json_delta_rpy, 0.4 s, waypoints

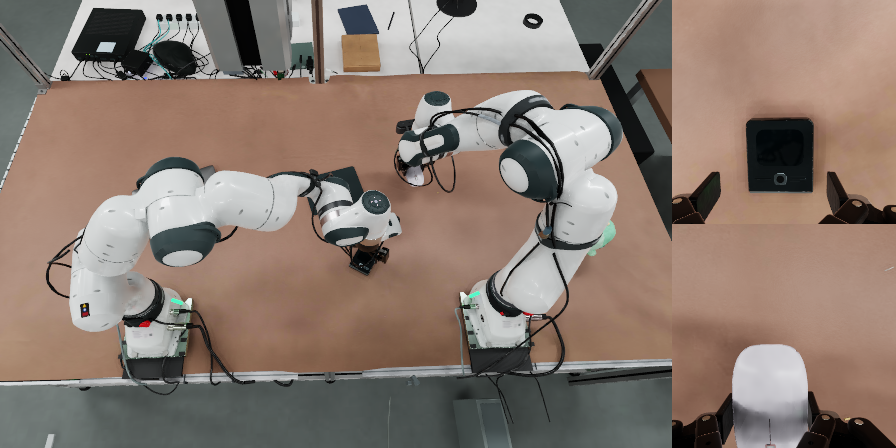R 454 -314 82, 0 0 -100, 19 -98 0, 62. L 150 -123 61, 0 0 -100, -52 -86 0, 90. Camera -292 -11 1208, 44 -2 -90, -3 -100 1

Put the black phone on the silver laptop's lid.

{"right": {"position": {"x": -0.3, "y": 0.1, "z": 0.0}, "rotation": {"roll": 0.0, "pitch": 0.0, "yaw": -0.1}, "grip": 0.25}, "left": {"position": {"x": 0.4, "y": -4.7, "z": -32.8}, "rotation": {"roll": 0.0, "pitch": 0.0, "yaw": 0.7}}}
